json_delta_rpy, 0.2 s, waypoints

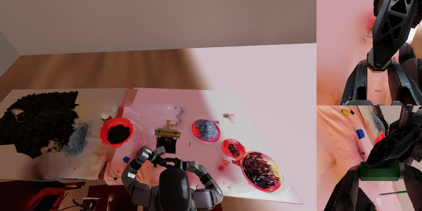R 218 25 122, 15 97 -17, 42 10 90, 48. L 215 30 115, -18 -75 -64, -90 -14 42, 21. Camera -116 58 1077, 65 3 -76, 6 -100 1

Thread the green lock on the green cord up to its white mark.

{"right": {"position": {"x": 0.6, "y": 1.8, "z": 3.7}, "rotation": {"roll": 0.6, "pitch": -0.5, "yaw": -0.3}, "grip": 0.46}, "left": {"position": {"x": 1.1, "y": 2.1, "z": 1.0}, "rotation": {"roll": 0.3, "pitch": -0.3, "yaw": -0.4}, "grip": 0.12}}
